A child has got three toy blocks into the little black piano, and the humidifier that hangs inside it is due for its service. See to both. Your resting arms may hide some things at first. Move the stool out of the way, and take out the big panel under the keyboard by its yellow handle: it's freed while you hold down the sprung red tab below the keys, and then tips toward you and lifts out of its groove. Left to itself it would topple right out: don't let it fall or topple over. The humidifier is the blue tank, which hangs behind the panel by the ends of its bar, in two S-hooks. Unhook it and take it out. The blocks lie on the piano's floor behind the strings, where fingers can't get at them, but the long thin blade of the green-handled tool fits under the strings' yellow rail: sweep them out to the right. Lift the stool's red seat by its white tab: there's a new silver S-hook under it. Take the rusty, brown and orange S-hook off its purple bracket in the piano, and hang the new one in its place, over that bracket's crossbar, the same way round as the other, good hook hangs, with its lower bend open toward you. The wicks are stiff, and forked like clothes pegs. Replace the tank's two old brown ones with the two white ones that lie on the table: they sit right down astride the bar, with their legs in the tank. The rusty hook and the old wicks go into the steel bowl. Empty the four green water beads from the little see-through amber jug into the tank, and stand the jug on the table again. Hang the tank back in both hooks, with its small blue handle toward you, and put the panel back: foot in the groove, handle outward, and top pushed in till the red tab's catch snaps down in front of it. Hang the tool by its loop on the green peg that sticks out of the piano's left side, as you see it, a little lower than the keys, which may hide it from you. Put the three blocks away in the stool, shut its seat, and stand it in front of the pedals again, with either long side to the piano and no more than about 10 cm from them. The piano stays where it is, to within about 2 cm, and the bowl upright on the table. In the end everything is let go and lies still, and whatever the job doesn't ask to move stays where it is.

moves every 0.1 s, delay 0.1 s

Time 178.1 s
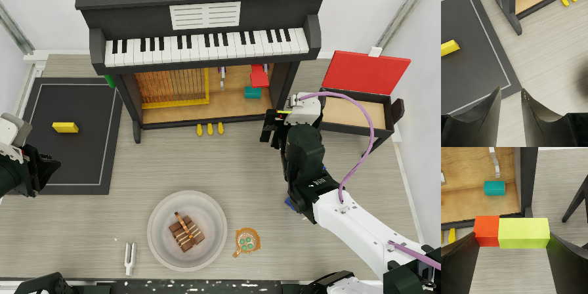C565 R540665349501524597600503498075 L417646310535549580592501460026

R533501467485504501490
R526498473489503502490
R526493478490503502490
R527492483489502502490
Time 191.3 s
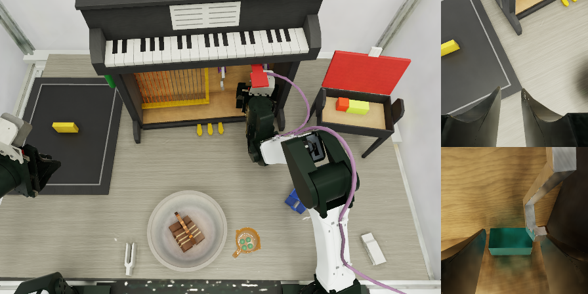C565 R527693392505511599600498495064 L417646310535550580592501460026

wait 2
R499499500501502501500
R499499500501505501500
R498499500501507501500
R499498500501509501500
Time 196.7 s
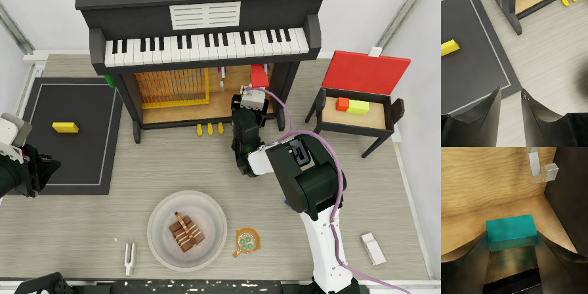C565 R525699382520513597598496481051 L417646310535550580592501460026

R500473465503503502490
R504474467503503503490
R508467467502503504490
R513463467501502505490
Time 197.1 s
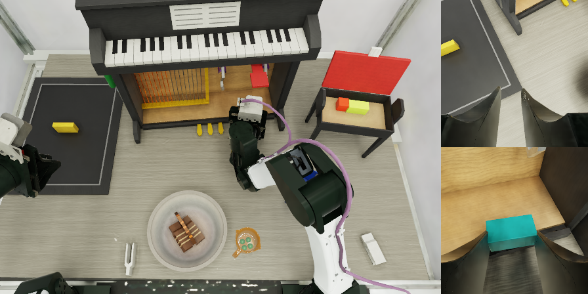C565 R524697372519515597598494482051 L417646310535550580592501460026

R520464463499503505490
R523465462497503504490
R524471462496502503490
R526478460493502502490
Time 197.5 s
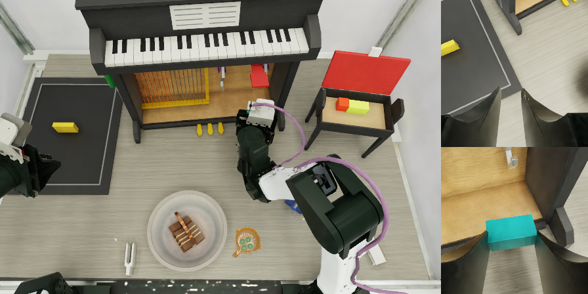C565 R528686363519515597598497481051 L417646310535550580592501460026

R521488469493501501490
R522489470492501501490
R525490469490500501490
R532490463488500501490
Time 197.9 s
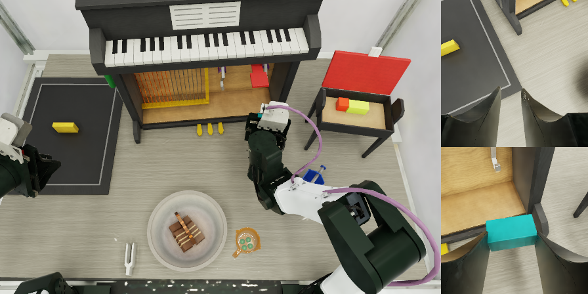C565 R533678354519518597598498481051 L417646310535550580592501460026

R527491471490501501490
R528492473489500501490
R529499472486499500490
R536499468483499500490
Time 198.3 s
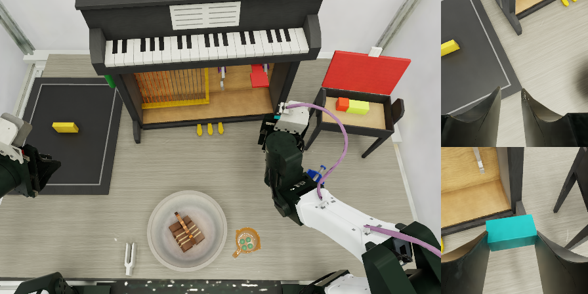C565 R540671348518523596598499482051 L417646310535550580592501460026

R529498472487500501490
R529498475486499501490
R529500478483497500490
R537494479481497500490
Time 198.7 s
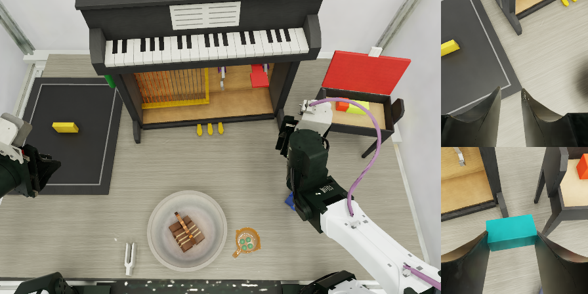C565 R550667342518532593598497482051 L417646310535550580592501460026

R528488484487498501490
R526485487487496501490
R526490488485495501490
R534487490483495501490
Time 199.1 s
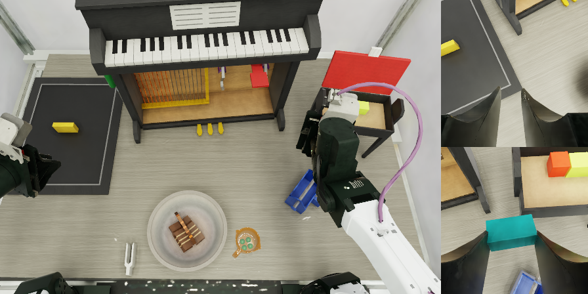C565 R560663339518543589598498481051 L417646310535550580592501460026

R528489491487496500490
R523492494486494501490
R523497496484494501490
R528494500484494502490
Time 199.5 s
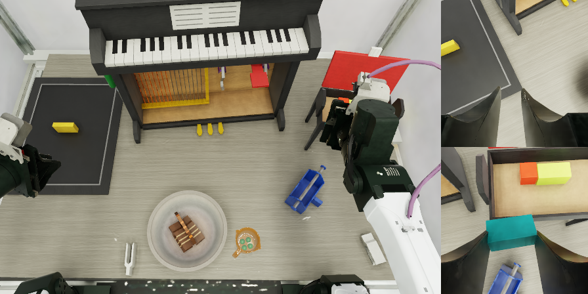C565 R571656339517551584598497482051 L417646310535550580592501460026

R525492498487496502490
R518494497489495502490
R512496497490495502490
R513497499490496502490
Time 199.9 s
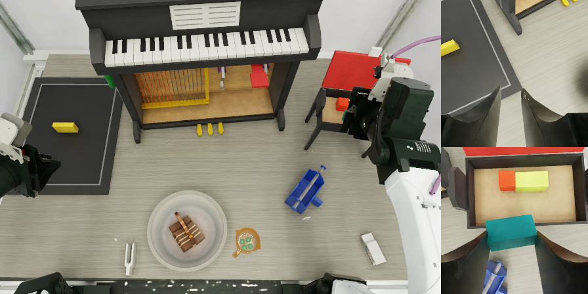C565 R580653342515559579599497483051 L417646310535550580592501460026

R513496499492497502490
R509497498493497502490
R507497496494498501490
R506497496495498501490
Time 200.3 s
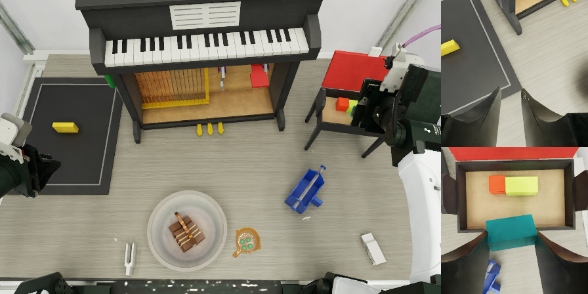C565 R585651344513564576599498485051 L417646310535550580592501460026

R506497497495498501490
R507497497495499501490
R507497497496499501490
R504498496496499501490
